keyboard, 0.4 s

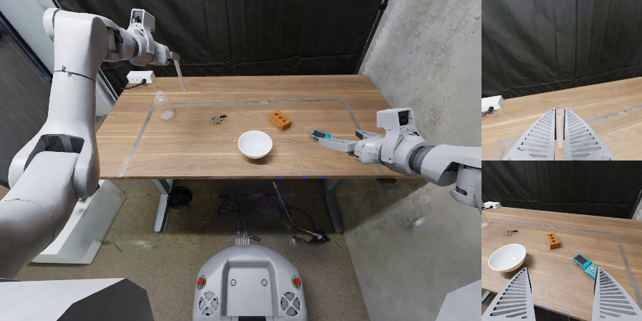R 306 451 424, -20 58 79, 97 0 25, 118. L -256 355 757, 19 53 83, 97 1 -23, 14. Base. Head 0 53. Camera 658, -1 80 60, 100 1 0

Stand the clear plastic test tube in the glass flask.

L> a94 f5 w20 k1 q7 x5
